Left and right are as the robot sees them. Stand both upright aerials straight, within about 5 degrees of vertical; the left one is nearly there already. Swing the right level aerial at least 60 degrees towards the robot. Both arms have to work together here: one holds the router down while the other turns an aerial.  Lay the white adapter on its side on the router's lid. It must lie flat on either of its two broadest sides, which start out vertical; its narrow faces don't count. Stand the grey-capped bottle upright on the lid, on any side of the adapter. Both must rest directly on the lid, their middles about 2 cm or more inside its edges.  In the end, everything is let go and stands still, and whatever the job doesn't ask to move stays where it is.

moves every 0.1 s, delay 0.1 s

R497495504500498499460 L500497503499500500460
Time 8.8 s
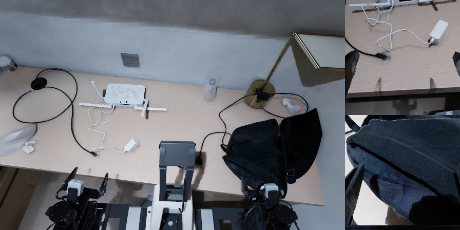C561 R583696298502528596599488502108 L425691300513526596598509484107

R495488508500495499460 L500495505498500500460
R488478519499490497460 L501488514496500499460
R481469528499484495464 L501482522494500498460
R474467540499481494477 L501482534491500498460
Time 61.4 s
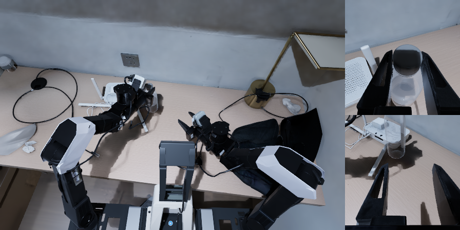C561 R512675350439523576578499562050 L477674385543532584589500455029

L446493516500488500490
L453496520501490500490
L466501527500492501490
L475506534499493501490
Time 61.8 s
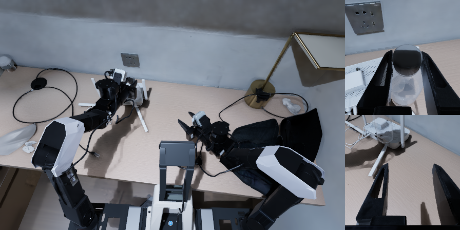C561 R512675350439523576578499562050 L457670392529531591595500469029

L483512539499495501490
L487517542498496501490
L492521533497497501490
L494522523497498501490
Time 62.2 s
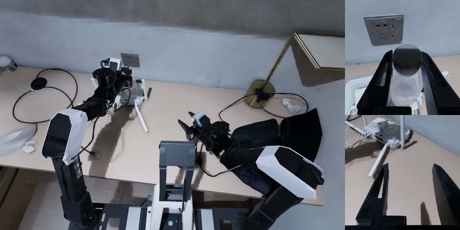C561 R512675350439523576578499562050 L451670406523530593597501476029

L497523512
L497520505
L498517502
L498514501
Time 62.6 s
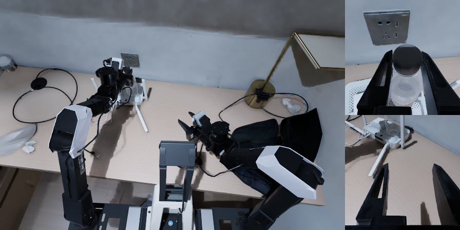C561 R512675350439523576578499562050 L450675410521531593597501477029

L499510501
L499509500
L498508500
L498508500
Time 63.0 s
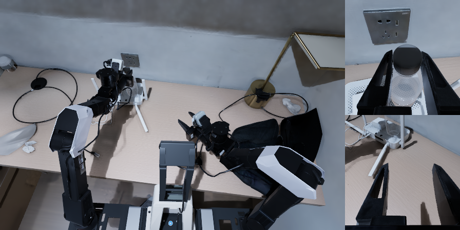C561 R512675350439523576578499562050 L450677410521530593597501477029

L499509501
L499509500
L498507500
L498504500
L499502500
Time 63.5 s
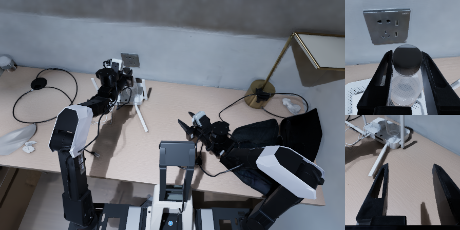C561 R512675350439523576578499562050 L450677410522530593597500477029

L499502500
hold
L499501500500500500522
L499501500500500500522
L500500500500500500515
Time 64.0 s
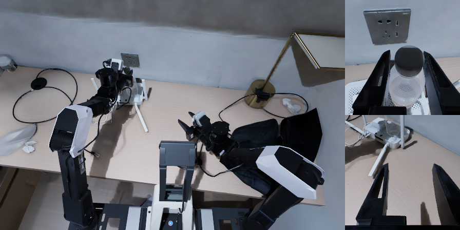C561 R512675350439523576578499562050 L450677411522530593597500477041

hold
hold
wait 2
L499499495
L498497490
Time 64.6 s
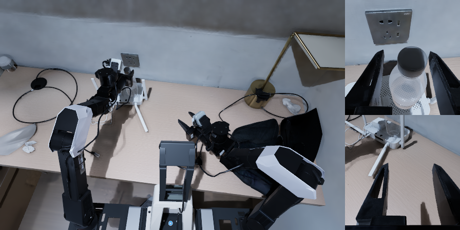C561 R512675350439523576578499562050 L449677410521530593597500477049

L495493477
L493485467
L490478453
L487474444
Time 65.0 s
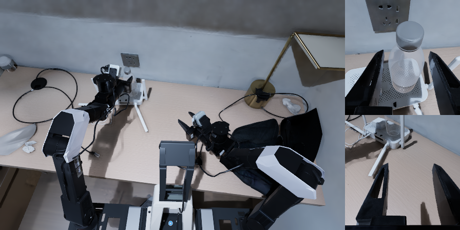C561 R512675350439523576578499562050 L448678401522533592597500477049

L487473442503500499500
L486472445504500499500
L490477460503500500500
L493481473503499500500
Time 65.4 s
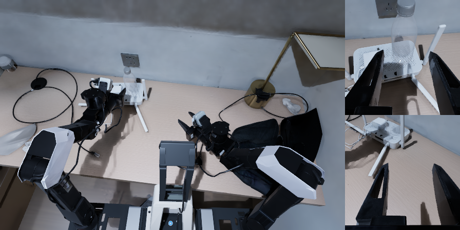C561 R512675350439523576578499562050 L443673382522533592597500477049

L496488487
L498494494
L499498498
hold
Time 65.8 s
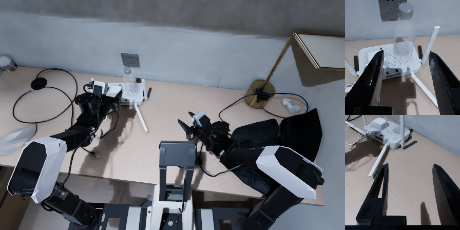C561 R512675350439523576578499562050 L442668377522530593597500477049

hold
hold
hold
hold
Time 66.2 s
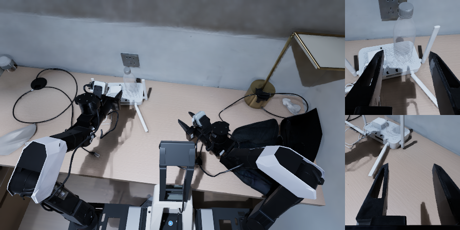C561 R512675350439523576578499562050 L442668377522530593597500477049

hold
hold
hold
hold
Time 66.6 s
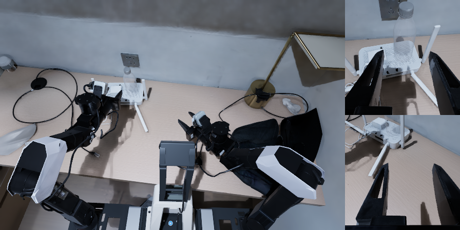C561 R512675350439523576578499562050 L442669377522530593597500477049

hold
hold
hold
hold
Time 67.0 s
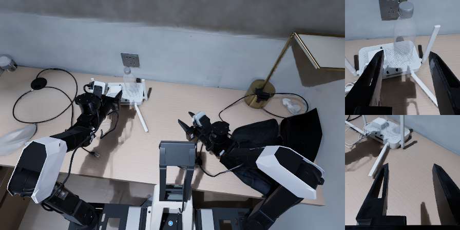C561 R512675350439523576578499562050 L442669377522530593597500477049

done
